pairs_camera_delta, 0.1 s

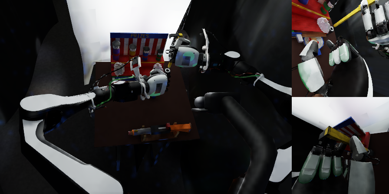R 135 -224 847, -28 -13 95, 96 -14 26, 14, tips 46 92 66, 47 53 70, 21 76 6, 35 73 -11, 48 72 -25. L 24 -88 884, -8 -6 99, 100 -4 8, 26, tips 31 -97 73, 31 -44 75, 20 -73 13, 36 -71 1, 49 -73 -16. Camera 800, 13 -54 -83

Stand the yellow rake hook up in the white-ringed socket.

R: position x=-2 y=+6 z=+4 rotation rx=-0.2 ry=+0.1 rz=+0.0 grip=-14 index index_x=+0 index_y=+0 index_z=+0 little little_x=+0 little_y=+0 little_z=+0 | L: position x=+0 y=+0 z=+0 grip=+6 index index_x=+0 index_y=+0 index_z=+0
